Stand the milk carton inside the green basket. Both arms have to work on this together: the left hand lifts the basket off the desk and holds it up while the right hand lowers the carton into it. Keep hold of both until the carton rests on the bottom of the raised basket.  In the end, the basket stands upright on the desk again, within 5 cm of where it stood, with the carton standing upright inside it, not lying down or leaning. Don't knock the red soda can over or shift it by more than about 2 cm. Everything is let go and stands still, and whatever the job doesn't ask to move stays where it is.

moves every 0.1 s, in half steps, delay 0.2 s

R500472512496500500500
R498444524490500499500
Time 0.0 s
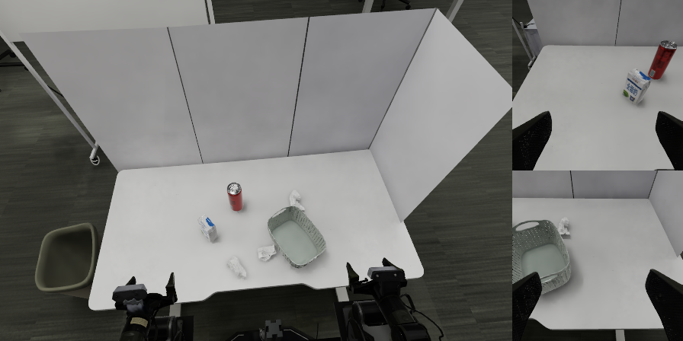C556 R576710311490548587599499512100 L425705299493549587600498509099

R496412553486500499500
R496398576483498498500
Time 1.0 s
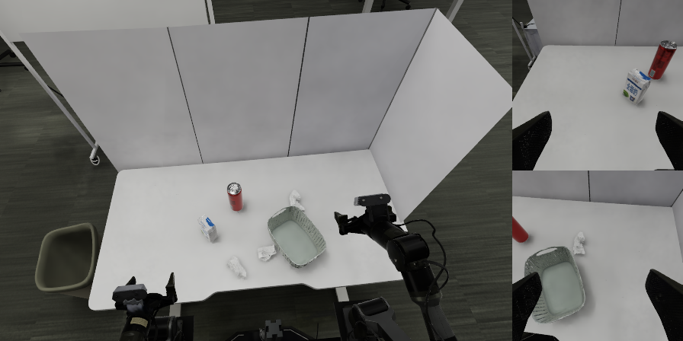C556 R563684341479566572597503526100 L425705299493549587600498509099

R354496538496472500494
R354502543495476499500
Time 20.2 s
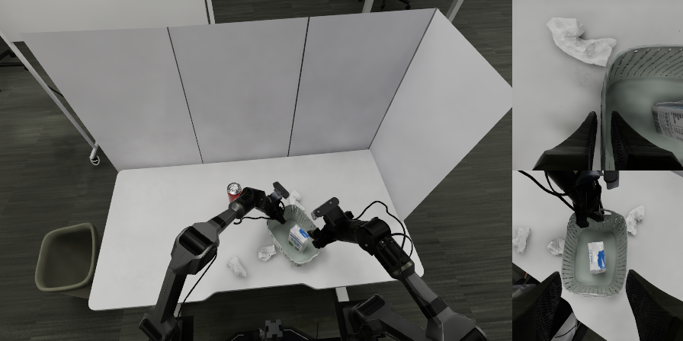C556 R542702335462582544576501564060 L520751370543589516557488419021

L496510493500504504500
L496510493500504504500
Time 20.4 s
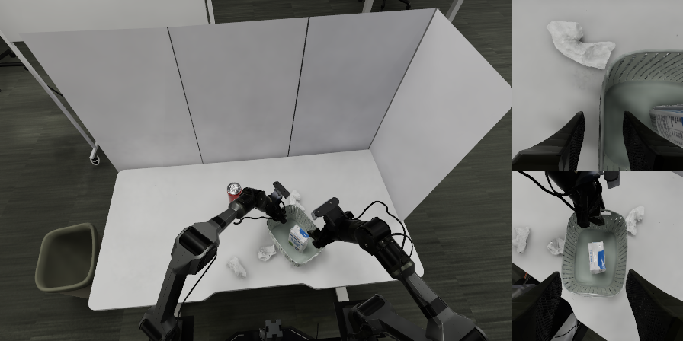C556 R543702335462582544576501564060 L520751370544588517557487419035

L498508497
L495486496
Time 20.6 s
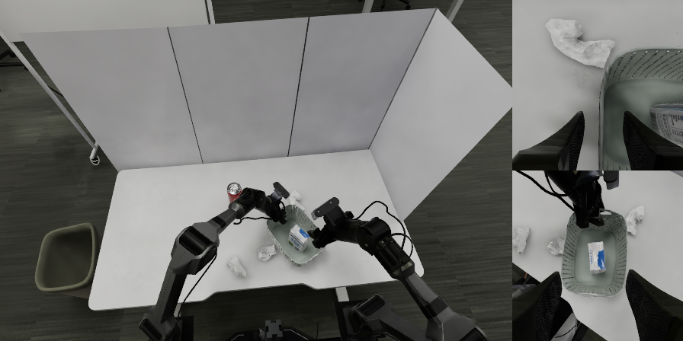C556 R543702335462582544576501564060 L520751370543589516557487419035

L491466496
L486442492
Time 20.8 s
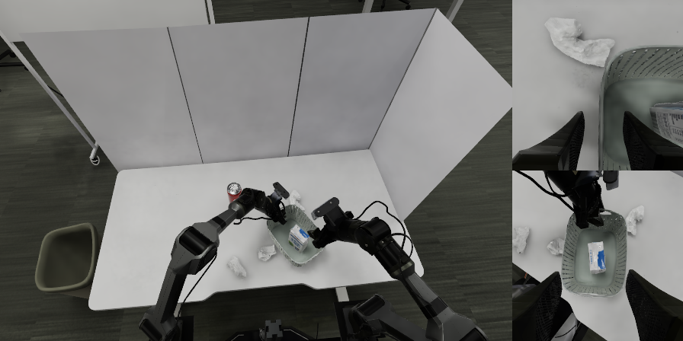C556 R543702335462582544576501564060 L520751370543589516556487418035

L482422492
L475404493
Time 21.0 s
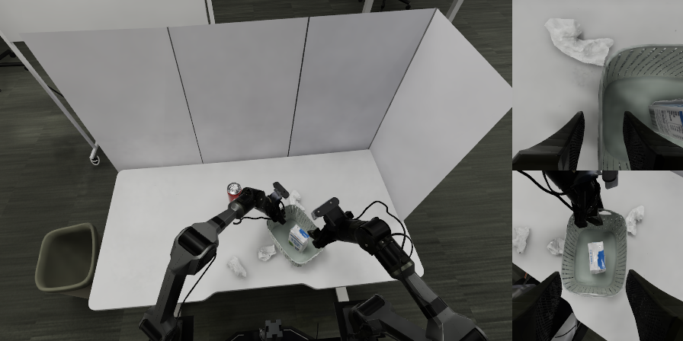C556 R543702335462582544576501564060 L519749369543589516555488418035

L471394494
L471400494
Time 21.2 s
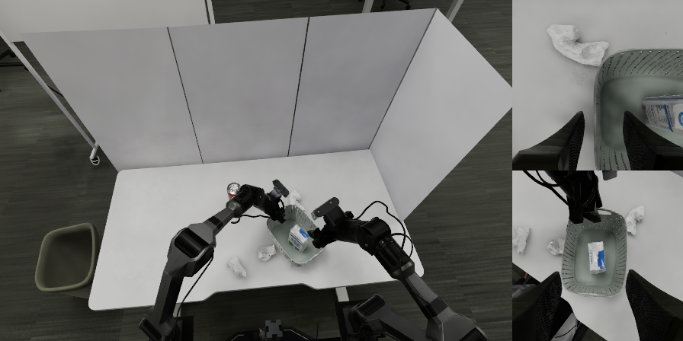C556 R543702335462582544576501564060 L518743368543589515554488417035

L469410495
L477444497
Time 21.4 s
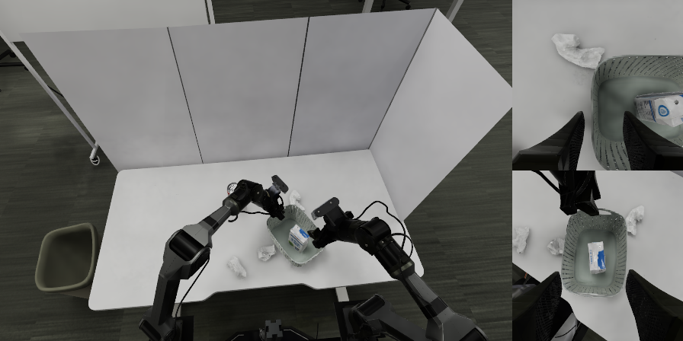C556 R543702335462582544576501564060 L517734367543589515554488417035

L486472499
L492490502
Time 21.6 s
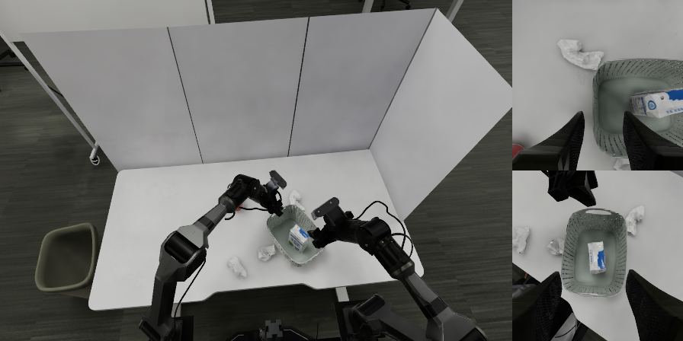C556 R543702335462582544576501564060 L515727367543589516554488417035

L493496504
L493496504
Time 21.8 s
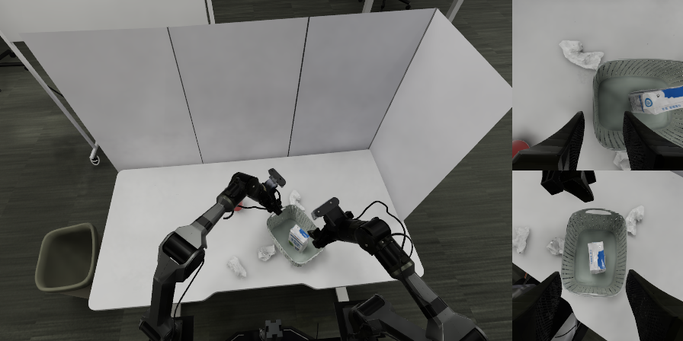C556 R543702335462582544576501564060 L515726367543589516554488417035

L495496503
L495496503
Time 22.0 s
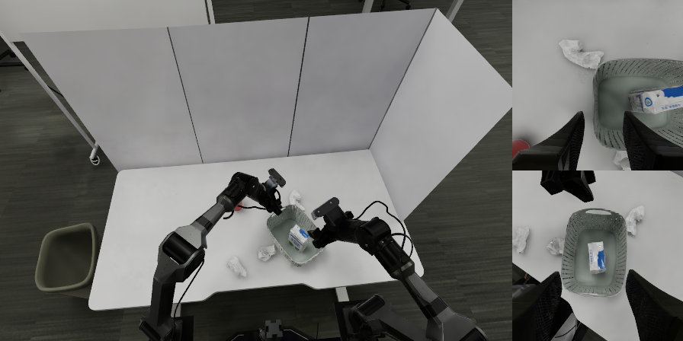C556 R543702335462582544576501564060 L514725367543589515554488417035

L497496502
hold
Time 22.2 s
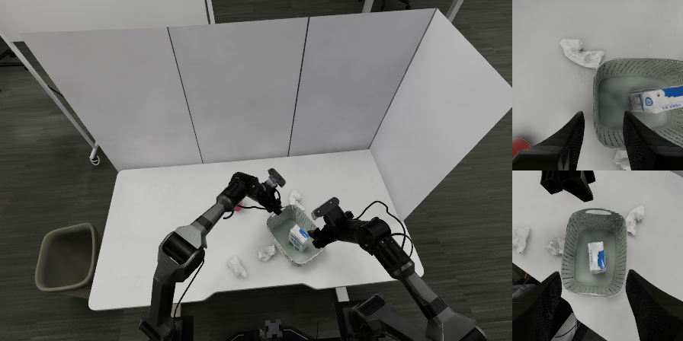C556 R543702335462582544576501564060 L514725367543589515555488417035

hold
hold
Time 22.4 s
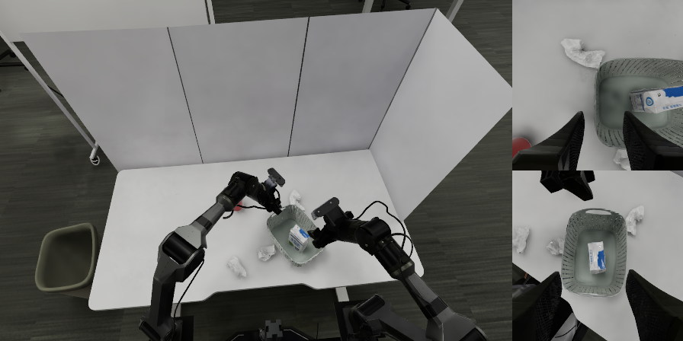C556 R543702335462582544576501564060 L514725367543589516555488417035

hold
hold
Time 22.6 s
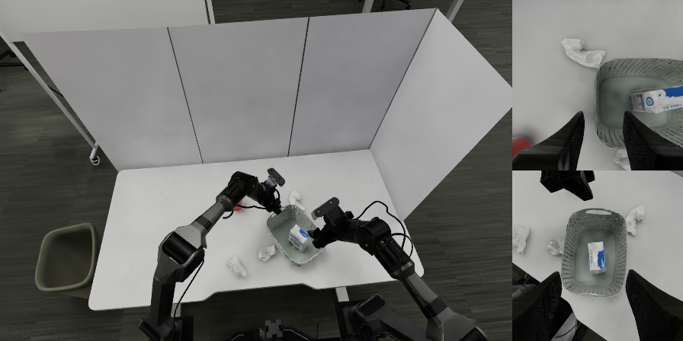C556 R543702335462582544576501564060 L514725367543589516555488418035

hold
hold
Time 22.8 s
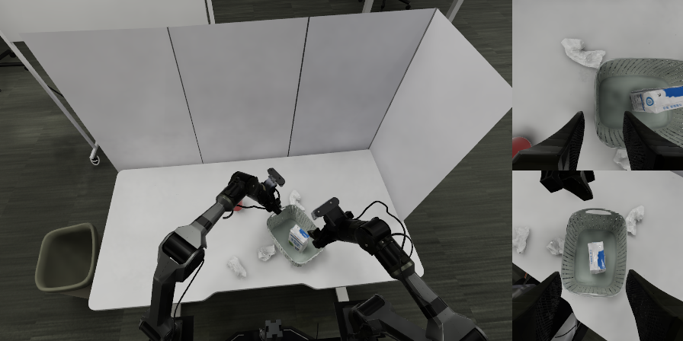C556 R543702335462582544576501564060 L514725367543589516555488418035

hold
hold
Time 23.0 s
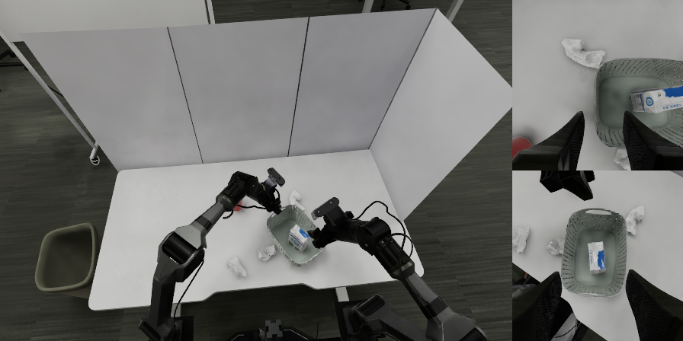C556 R543702335462582544576501564060 L514725367543589516555488418035

hold
hold
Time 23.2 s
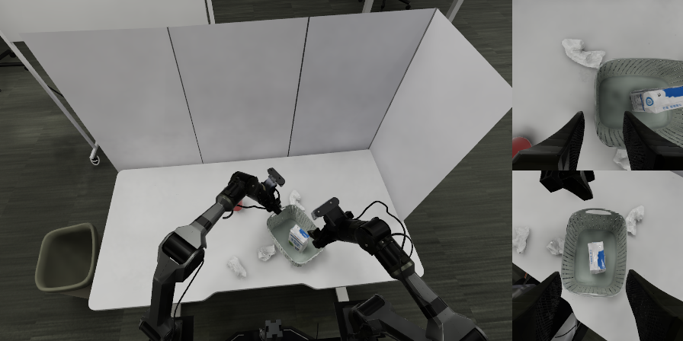C556 R543702335462582544576501564060 L514725367543589516555488418035

hold
hold
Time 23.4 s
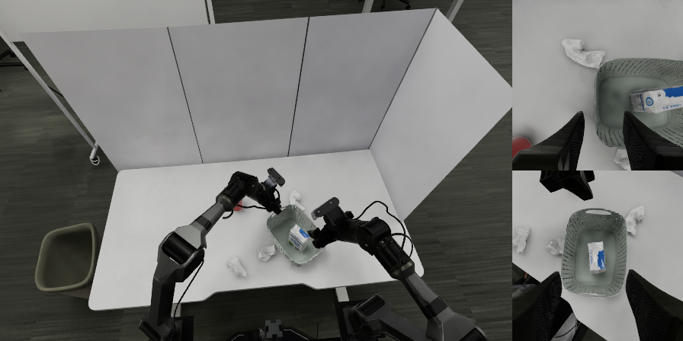C556 R543702335462582544576501564060 L514725367543589516555488418035

hold
hold
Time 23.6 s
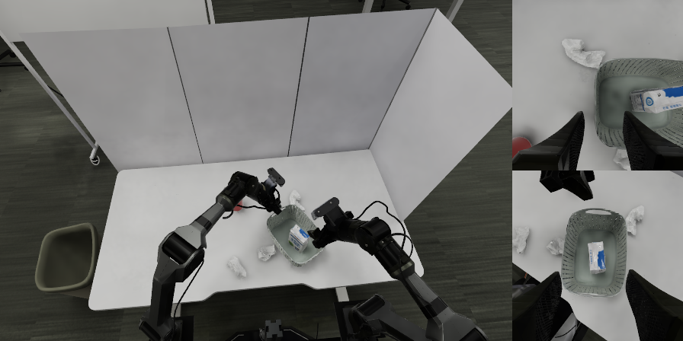C556 R543702335462582544576501564060 L514725367543589516555488418035

done
